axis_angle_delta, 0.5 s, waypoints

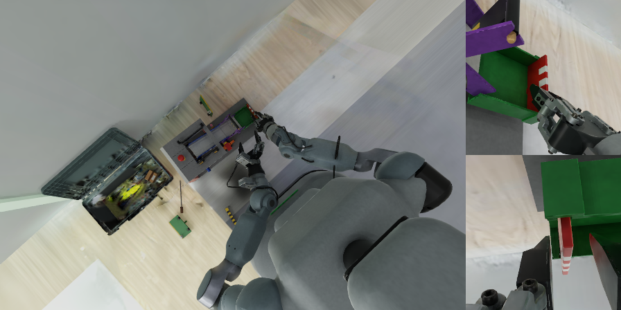R 425 -195 84, 76 -7 -64, 10 100 1, 25. L 356 -78 215, 78 -48 -39, -9 -72 69, 101. Camera 294 68 1283, 4 -4 -100, -68 -74 0

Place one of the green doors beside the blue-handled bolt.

right position: -3.9 0.0 3.0; rotation: -0.46 0.65 -0.61 0.2; gripper: 2.6
left position: -3.7 6.7 0.2; rotation: 0.65 0.04 -0.76 18.0; gripper: 10.1
